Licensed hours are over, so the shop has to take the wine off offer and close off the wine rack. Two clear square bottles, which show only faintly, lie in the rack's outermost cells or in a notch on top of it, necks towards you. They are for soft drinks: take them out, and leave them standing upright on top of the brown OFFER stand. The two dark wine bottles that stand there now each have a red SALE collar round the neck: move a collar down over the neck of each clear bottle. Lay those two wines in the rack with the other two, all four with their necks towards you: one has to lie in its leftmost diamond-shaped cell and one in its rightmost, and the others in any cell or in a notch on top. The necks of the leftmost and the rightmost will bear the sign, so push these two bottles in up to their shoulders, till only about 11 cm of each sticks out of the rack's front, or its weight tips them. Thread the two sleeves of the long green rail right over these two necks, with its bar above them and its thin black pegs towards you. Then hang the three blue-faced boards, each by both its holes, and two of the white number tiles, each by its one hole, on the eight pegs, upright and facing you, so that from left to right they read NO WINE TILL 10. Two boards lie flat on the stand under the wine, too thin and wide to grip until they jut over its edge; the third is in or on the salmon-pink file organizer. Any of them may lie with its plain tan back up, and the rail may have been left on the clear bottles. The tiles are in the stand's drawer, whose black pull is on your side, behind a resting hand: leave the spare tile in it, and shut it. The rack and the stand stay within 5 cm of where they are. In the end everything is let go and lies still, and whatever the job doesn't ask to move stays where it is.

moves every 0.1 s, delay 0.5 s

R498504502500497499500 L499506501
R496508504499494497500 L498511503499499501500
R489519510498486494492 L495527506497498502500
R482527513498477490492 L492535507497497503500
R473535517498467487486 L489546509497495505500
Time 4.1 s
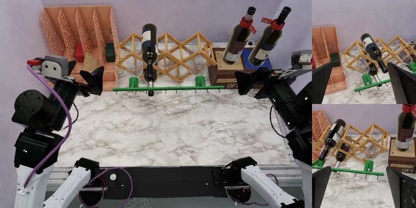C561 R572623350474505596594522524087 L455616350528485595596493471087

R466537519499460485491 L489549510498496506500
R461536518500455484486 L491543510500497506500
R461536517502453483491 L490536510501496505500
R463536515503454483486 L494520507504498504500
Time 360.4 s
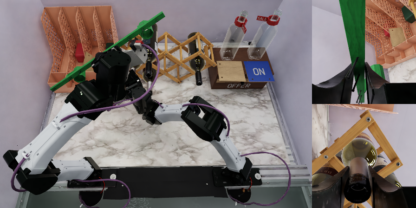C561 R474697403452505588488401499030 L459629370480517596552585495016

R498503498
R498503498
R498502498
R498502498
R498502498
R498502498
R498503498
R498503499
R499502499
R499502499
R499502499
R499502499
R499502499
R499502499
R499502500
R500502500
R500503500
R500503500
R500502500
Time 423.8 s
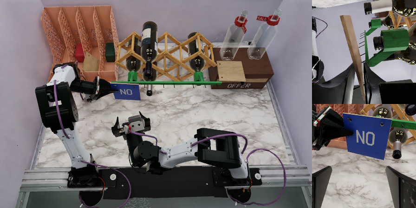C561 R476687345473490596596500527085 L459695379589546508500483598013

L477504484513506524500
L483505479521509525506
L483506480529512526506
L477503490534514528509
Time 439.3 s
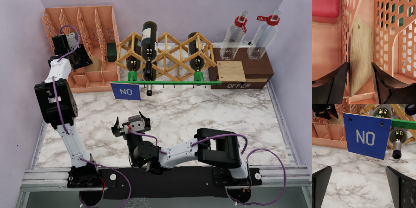C561 R476687345473490596596500527085 L417709429515565575595469508025

L516495503502505497490
L516495502502505497490
L516495502502505497490
L516495503502505497490
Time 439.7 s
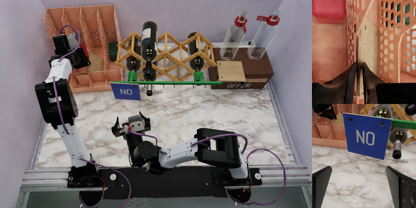C561 R476687345473490596596500527085 L418709430515565575595469508011

L516495503502505497490
L516495502502505497490
L516495503502505497490
L516495503502505497490
L516495503502505497490
L509491503503506498490
L502487504503507499490
L498487504503507499490
L495486505503508499490
L493486505504509499490
L490486505504509500490
L484492503503505501491
L479498501501500503491
L480498501501499503491
L481498501501499504491
L480498501501499504491
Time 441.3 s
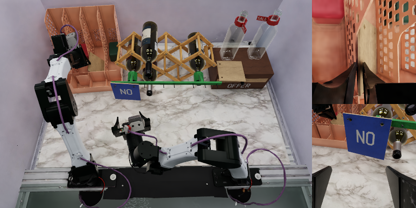C561 R476687345473490596596500527085 L418709430521565573594466504010

L481498501501499504491
L481498501501499504491
L481498501501498504491
L481498501501498504491
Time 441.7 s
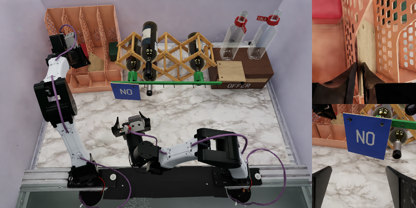C561 R476687345473490596596500527085 L418709430523565573594465502010

L480498501501498504491
L480498501501498504491
L481498501501498504491
L480498501501498504491
L481498501501498504491
L481498501501498504491
L481498501501498504491
L480498501501498504491
L481498501501498504491
L482498501501499504491
L483498501501499504491
L483498501501498504491
L483498501501498504491
L484498501501498504491
L484498501501498504491
L484498501501498504491
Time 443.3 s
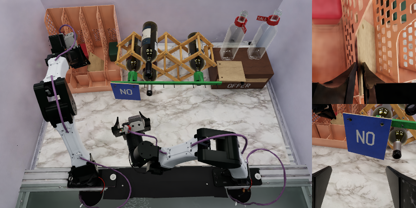C561 R476687345473490596596500527085 L418708430523564573594465501010

L484498501501498504491
L484498501501498504491
L485499501501498504491
L488499501500498503492
L491500501500498503493
L493501500499498502495
L495502500499498502495
L494502500499498502495
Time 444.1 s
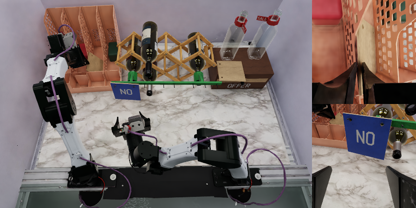C561 R476687345473490596596500527085 L416708430523564574594466501008

L491502500
L488502500
L484502500
L481502499
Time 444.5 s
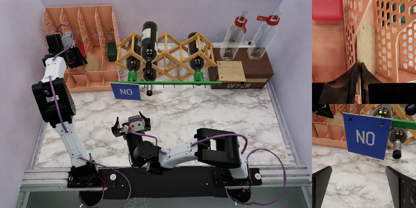C561 R476687345473490596596500527085 L415707430522564574594466501005

L479502499499498502495
L479502498499498503495
L483502499499498503495
L488502499499498502495
L492503499
L494503499
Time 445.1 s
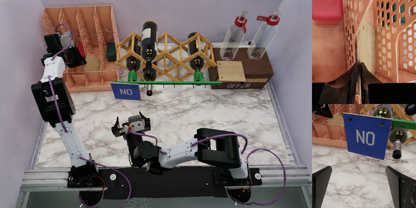C561 R476687345473490596596500527085 L412707430523563574594466500005

L496503499
L499503499
L504503499
L508503499
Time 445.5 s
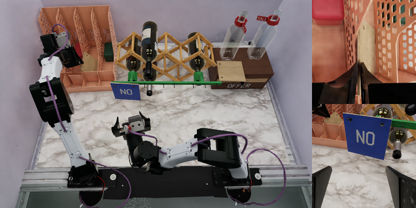C561 R476687345473490596596500527085 L410707430522563574594466501005

L509503499
L510503499
L510503499
L509503499
L508503499
L508503499
L509503499
L508503499
L509503499
L508503499
L509503499
L508503499
L508503499
L508503499
L509503499
L509503499
L506503498
L506503498
L506503498
L509488499501499502496
L511474500503499503496
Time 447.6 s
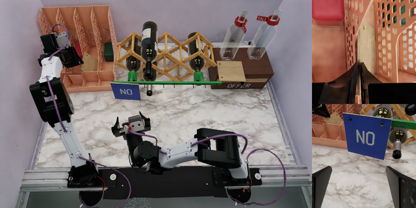C561 R476687345473490596596500527085 L410707430522563574594466501005

L514471500503499503496
L518470500503499502496
L521469499503500501496
L524468499503501499496
L523478498502502497496
L523488498500503494496
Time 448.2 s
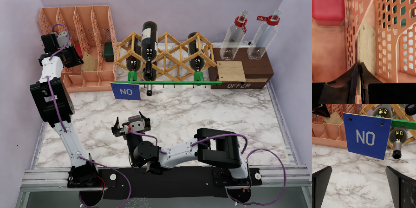C561 R476687345473490596596500527085 L410707431519564575595468503005

L522488498500504494496
L522487498501504494496
L522487498501504494496
L522487498501504494496
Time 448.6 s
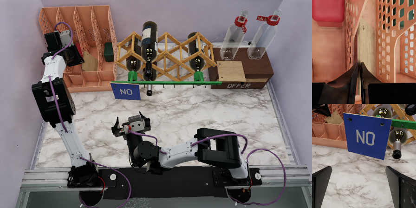C561 R476687345473490596596500527085 L412706431515565574596472505005

L522487498501504495496
L522487498501504495496
L522487498501504495496
L521487498501504495496
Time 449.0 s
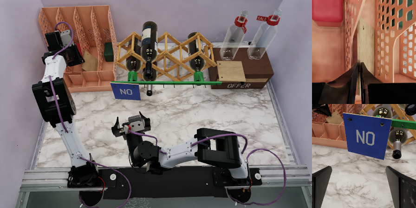C561 R476687345473490596596500527085 L412706431515565574596471505005

L521487498501504495496
L521487498501504495496
L521487498501504495496
L521487498501504495496
L520487497501504495496
L517488497501504496496
L513490497501504497496
L509492498501503497496
L507493498501503497496
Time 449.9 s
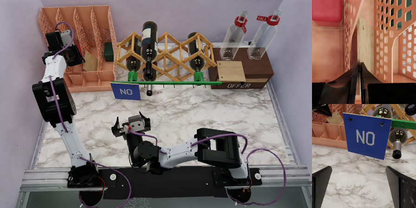C561 R476687345473490596596500527085 L413706431516565574595470505005

L507493498501503497496
L507493498501503497496
L507493498501503497496
L507493498501503497496
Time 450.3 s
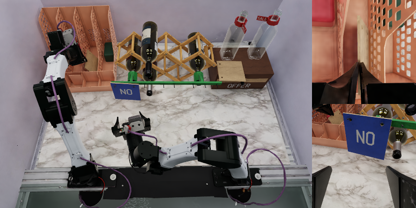C561 R476687345473490596596500527085 L415705431517565574595469504004

L506494498501503498497
L505494498
L503495498
L502497498
L501497499
L501497499
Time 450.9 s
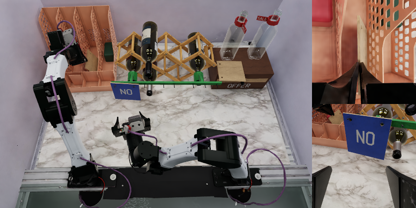C561 R476687345473490596596500527085 L416704431519564574594467503004

L500497499
L500497499
L500497499
L500496499500501501515
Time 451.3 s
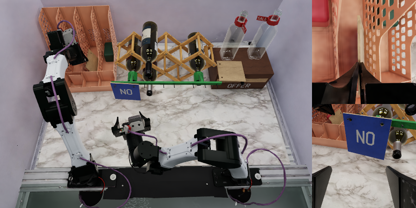C561 R476687345473490596596500527085 L417704431521564574594466502004

L500496499500501501515
L500496500500500501514
L497495502502499502500
L495494504503499503500
L494493504503499503500
L493494504503499503500
L494485505506499504500
L495475506509499505500
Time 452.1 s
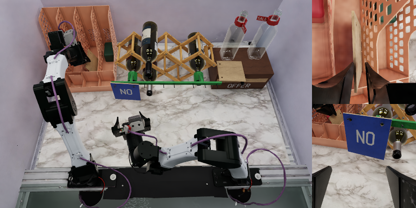C561 R476687345473490596596500527085 L419704430523565572593464502018

L496480506509498505500
L497488507508498505500
L497513508503498503500
L496537509498497502500
L494538508497497501500
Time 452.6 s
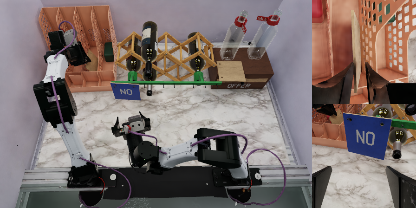C561 R476687345473490596596500527085 L419702430524564573593465501018

L492536508497497502500
L491531508498496502500
L491526507499496502500
L491524506499496502500
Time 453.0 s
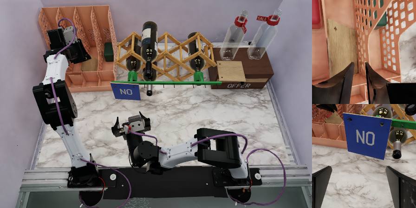C561 R476687345473490596596500527085 L421699430524561576594466498018

L491522505498496502500
L491520505498496502482
L491520505498496502482
L491520505498496502489
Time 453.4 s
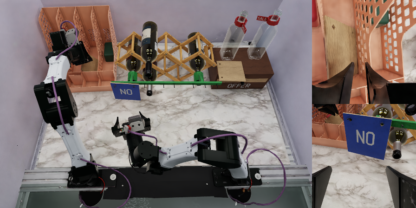C561 R476687345473490596596500527085 L421703430524562575594465498018

L491520506498496502500
L491520505498497502500
L491519505498497502500
L491518505499497502500
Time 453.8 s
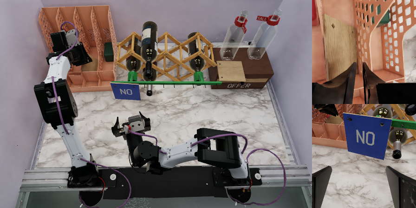C561 R476687345473490596596500527085 L421703430525562575594465498000

L491517505499497503500
L491517505499497503500
L491517505499497502500
L491517505499497502500
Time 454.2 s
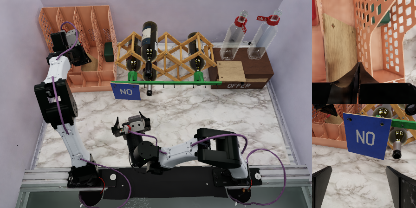C561 R476687345473490596596500527085 L422704430525562574593464499000

L491517505499497502500
L491517504498497502500
L491517504498497502500
L491517504498497502500
L491518504498497502500
L491518504498497502500
L492516504499497502500
L492511504500497503500
L492509504500497503500
L492509503500497503500
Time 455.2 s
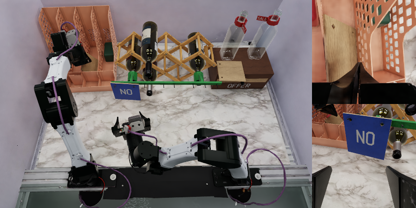C561 R476687345473490596596500527085 L421704430525562575593464499000

L492509503500497502500
L493509503500497502500
L493509503500497502500
L493509502499497502500
